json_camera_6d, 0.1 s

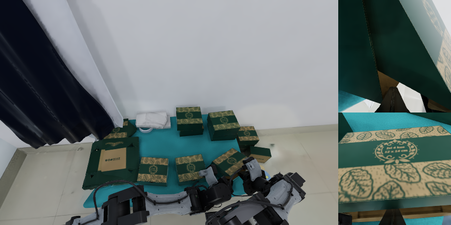R 318 276 728, -35 -6 94, 88 -36 30, 0. L 270 308 722, 75 -13 65, 41 -67 -61, 0. Camera 833, -3 -62 -78
{"right": {"position": [0.318, 0.276, 0.728], "rotation": [-0.318, -0.931, -0.177, 0.883, -0.359, 0.304], "gripper": 0.000}, "left": {"position": [0.270, 0.308, 0.722], "rotation": [-0.516, -0.727, 0.454, 0.412, -0.675, -0.612], "gripper": 0.000}}

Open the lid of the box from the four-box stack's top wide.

{"right": {"position": [0.323, 0.255, 0.716], "rotation": [-0.329, -0.926, -0.183, 0.883, -0.371, 0.288], "gripper": 0.000}, "left": {"position": [0.268, 0.312, 0.729], "rotation": [-0.524, -0.727, 0.443, 0.431, -0.675, -0.598], "gripper": 0.000}}
